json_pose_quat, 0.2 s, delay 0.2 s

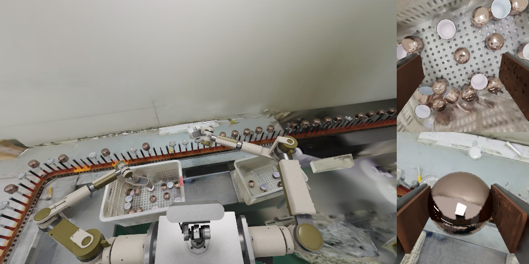R 694 -17 482, 59 24 -77, 37 -93 -2, 52. L 432 367 252, 20 -5 -98, -24 -97 0, 73. Camera -104 -18 1379, 67 -1 -74, -5 -100 -3
{"right": {"position": [0.694, -0.017, 0.482], "rotation": [0.070, -0.925, -0.172, -0.332], "gripper": 0.052}, "left": {"position": [0.432, 0.367, 0.252], "rotation": [0.014, 0.987, -0.119, 0.104], "gripper": 0.073}}

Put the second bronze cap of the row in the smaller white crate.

{"right": {"position": [0.677, -0.088, 0.533], "rotation": [0.062, -0.936, -0.146, -0.314], "gripper": 0.041}, "left": {"position": [0.434, 0.368, 0.346], "rotation": [0.015, 0.987, -0.119, 0.107]}}
